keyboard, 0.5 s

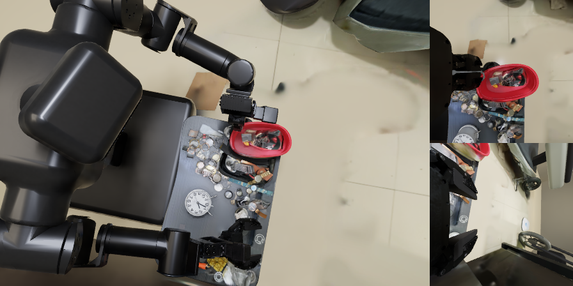R 156 1098 -186, 81 58 -2, -3 1 -100, 82. L 84 1148 236, 10 100 -1, -19 0 -98, 4. Camera 1277, -1 99 14, 100 1 0

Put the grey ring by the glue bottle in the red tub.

L> d57 f1 s24 k1 l3 x4
